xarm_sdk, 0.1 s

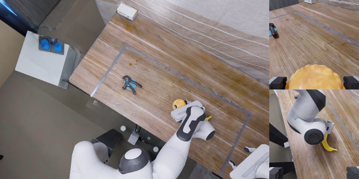R 435 -325 426, 12 35 -93, 93 -35 -1, 78. L 570 -61 94, 37 62 -69, 81 -58 -9, 69. Camera 356 156 1181, 13 9 -99, 51 -86 -1
right.set_servo_cartesian([435.4, -324.8, 426.5, -179.4, -21.8, 69.0])
right.set_gripper_position(850)
left.set_servo_cartesian([570.5, -61.4, 93.7, -172.4, -45.7, 49.0])
left.set_gripper_position(757)

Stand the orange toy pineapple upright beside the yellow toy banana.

right.set_servo_cartesian([435.6, -324.9, 426.5, -179.5, -21.8, 69.1])
right.set_gripper_position(847)
left.set_servo_cartesian([577.6, -63.5, 91.4, -172.9, -48.2, 49.3])
left.set_gripper_position(591)
